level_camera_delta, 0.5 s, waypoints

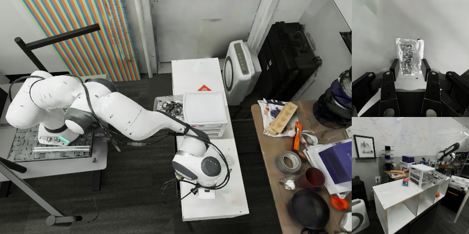R 111 1091 192, 0 100 0, -73 0 -69, 39. Camera 1403, -1 89 45, 100 1 0

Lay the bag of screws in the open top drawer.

R500461501500499500461
